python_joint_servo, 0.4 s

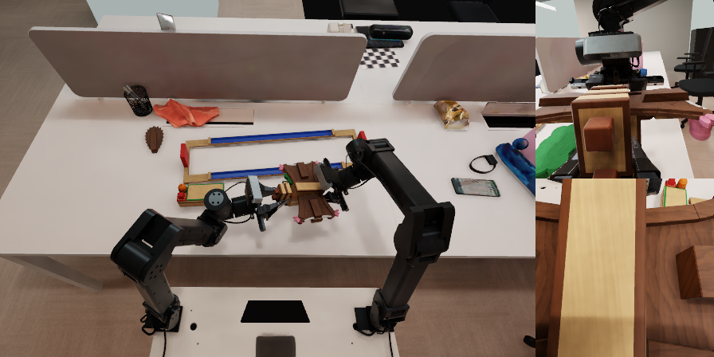R joints 9 109 92 -75 -53 -97, 322 -113 161, -16 79 -59, 97 23 5, 31. L joints -29 99 36 71 46 -1, 296 -16 199, 23 -97 10, -97 -23 -4, 31. Camera -93 41 915, 53 -2 -85, 0 -100 2
right.servo_j([0.157, 1.894, 1.602, -1.315, -0.933, -1.700])
right.gripper.move(0.031)
left.servo_j([-0.509, 1.729, 0.624, 1.246, 0.803, -0.026])
left.gripper.move(0.031)

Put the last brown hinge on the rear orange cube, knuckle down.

right.gripper.move(0.000)
left.servo_j([-0.518, 1.740, 0.634, 1.247, 0.794, -0.024])
left.gripper.move(0.000)
